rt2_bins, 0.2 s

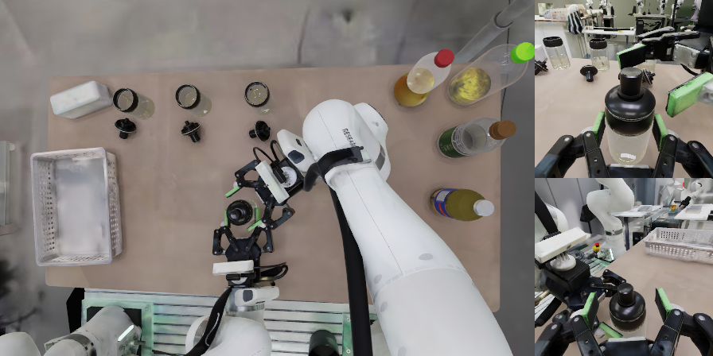R 385 -46 138, -56 81 -17, 83 56 -1, 77. L 379 -39 72, 97 8 -24, 8 -100 0, 62. Camera 449 -206 852, 1 14 -99, 0 -99 -14

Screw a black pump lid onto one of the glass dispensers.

0 128 128 128 128 128 128 0 128 128 128 128 128 128 187
